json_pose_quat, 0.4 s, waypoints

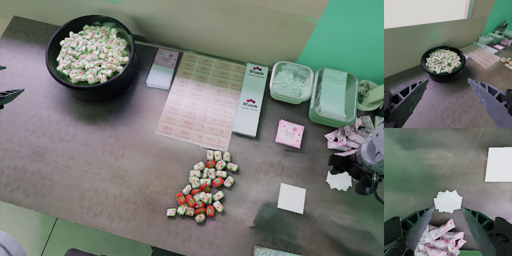R 396 -363 37, 0 -1 -100, 1 100 0, 55. L 363 487 198, 70 -43 -57, -52 -85 0, 83. Camera 102 -29 846, 37 10 -92, 26 -97 0
{"right": {"position": [0.396, -0.363, 0.037], "rotation": [0.001, 0.004, 1.000, -0.002], "gripper": 0.055}, "left": {"position": [0.363, 0.487, 0.198], "rotation": [0.127, 0.852, -0.241, 0.448], "gripper": 0.083}}

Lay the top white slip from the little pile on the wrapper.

{"right": {"position": [0.396, -0.363, 0.033], "rotation": [0.000, 0.004, 1.000, -0.004], "gripper": 0.054}}
